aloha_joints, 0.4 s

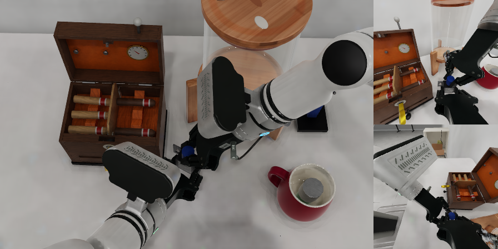R joints 50 100 -111 -64 79 70 -58, 376 -8 119, 3 54 -84, 100 -6 0, 20. L joints -29 -107 156 98 15 -52 -70, 365 0 79, 65 -39 -65, -51 -86 1, 36. Camera 111 6 768, 44 -2 -90, -4 -100 0
[-0.507, -1.874, 2.725, 1.708, 0.256, -0.905, -1.220, 0.58, 0.868, 1.753, -1.944, -1.109, 1.381, 1.230, -1.011, 0.33]

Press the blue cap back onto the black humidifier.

[-0.507, -1.872, 2.725, 1.708, 0.256, -0.903, -1.221, 0.25, 0.856, 1.770, -1.953, -1.086, 1.372, 1.209, -1.033, 0.07]
